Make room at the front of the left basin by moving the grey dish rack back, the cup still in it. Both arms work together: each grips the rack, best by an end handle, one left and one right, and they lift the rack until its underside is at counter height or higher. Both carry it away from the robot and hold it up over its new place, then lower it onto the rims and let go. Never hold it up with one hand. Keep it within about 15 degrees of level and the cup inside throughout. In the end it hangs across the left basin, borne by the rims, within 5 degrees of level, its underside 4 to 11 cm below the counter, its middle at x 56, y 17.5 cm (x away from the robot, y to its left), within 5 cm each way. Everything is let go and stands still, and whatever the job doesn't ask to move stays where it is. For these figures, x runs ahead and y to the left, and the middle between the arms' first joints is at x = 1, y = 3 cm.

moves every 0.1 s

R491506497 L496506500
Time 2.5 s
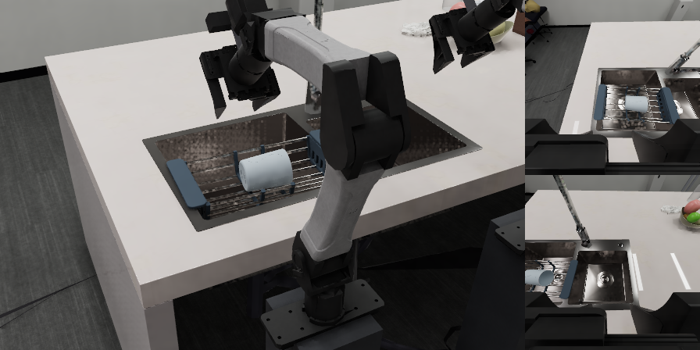C534 R605629544472570566591498541073 L489628488467568565590501544073

R483511494499500500500 L493512500499500499500
R466524488497501499500 L485526500497501498500
R454539482495502498500 L480541500495502497500
R449552480493504497500 L478555500492504496500
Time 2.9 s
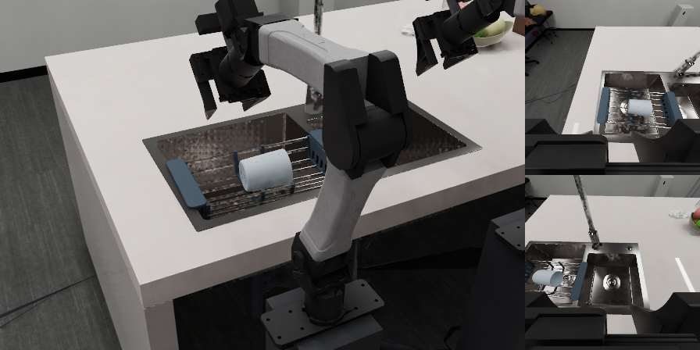C534 R592631540467568566589499545073 L483630488465567566588501547073

R450562481491506495500 L479564501490505495500
R452563484491508495500 L480564503490506495500
R452559485493508495500 L480561503492506495500
R452557484494508496500 L479558503493506496500
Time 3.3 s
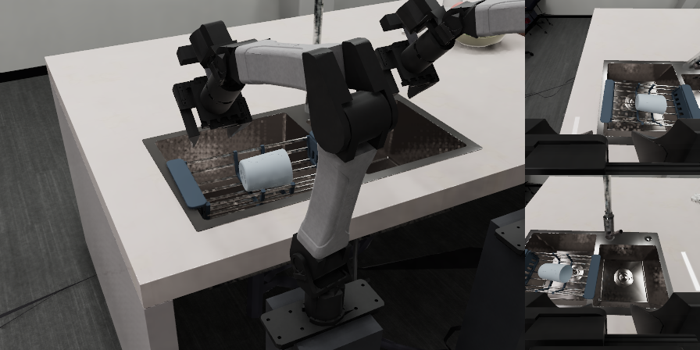C534 R573645533470574560589499545073 L475644489468572561589500546073

R452556484494508496500 L479558502493506496500
R456549486495508497500 L482555501493506496500
R458540489497507498500 L485552500493506496500
R467527495499506499500 L491544499494505496500
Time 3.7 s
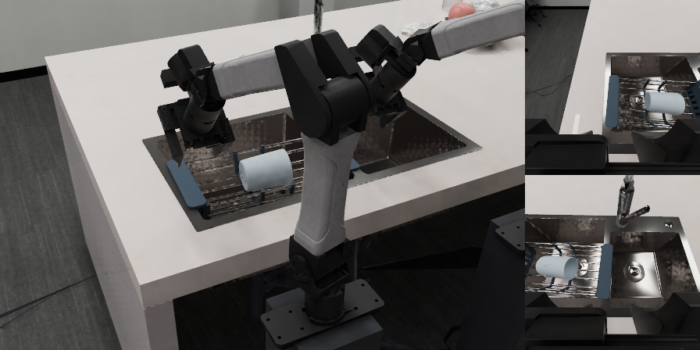C534 R559660527474578556590499543073 L468656490471575559590500544073

R474520498500506500500 L495538498495505496500
R487515500500505499500 L501530496496504497500
R496513501500504498500 L504525495496503497500
R500513500500503497500 L506524494495503496500
